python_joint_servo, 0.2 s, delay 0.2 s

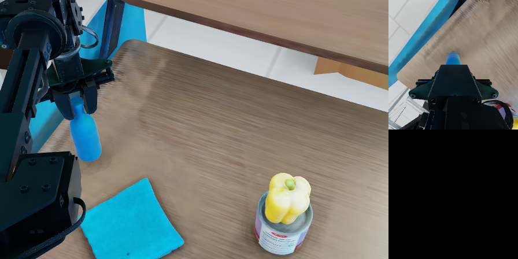R joints 31 16 -8 0 82 -20, 310 187 120, 0 0 -100, 77 -63 -1, 15. Camera 7 -127 572, 57 29 -77, 45 -89 0
arm.servo_j([0.546, 0.286, -0.138, 0.005, 1.430, -0.348])
arm.gripper.move(0.015)

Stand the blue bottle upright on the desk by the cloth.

arm.servo_j([0.582, 0.247, 0.009, 0.006, 1.328, -0.339])
arm.gripper.move(0.000)
